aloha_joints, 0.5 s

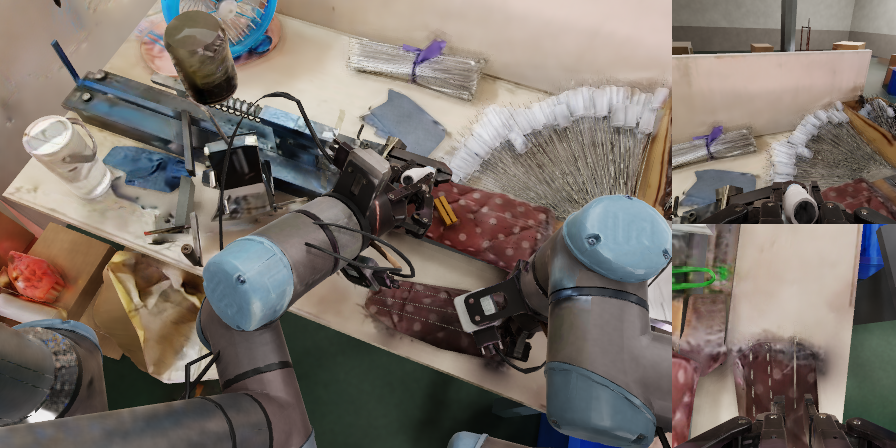R joints 78 -125 148 -114 -90 -86, 240 -222 100, 0 0 -100, -96 27 0, 17. L joints 21 -84 143 -209 -66 -194, 402 -88 226, 65 -60 -46, -67 -74 2, 24. Camera 84 9 764, 42 1 -91, 2 -100 0
[0.359, -1.466, 2.490, -3.656, -1.159, -3.378, 0.27, 1.359, -2.175, 2.586, -1.981, -1.578, -1.504, 0.20]

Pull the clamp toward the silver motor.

[0.349, -1.464, 2.482, -3.647, -1.150, -3.383, 0.44, 1.373, -2.140, 2.629, -2.052, -1.580, -1.494, 0.18]
